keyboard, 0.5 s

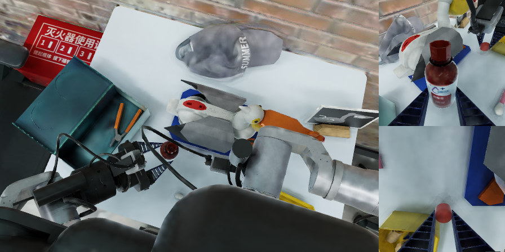R 160 842 85, 0 100 0, 26 0 96, 29. L -60 793 140, 82 38 43, 42 12 -90, 45. Camera 872, 0 97 26, 100 0 0

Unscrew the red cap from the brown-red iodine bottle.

R> f11 w1 z14 L> x45
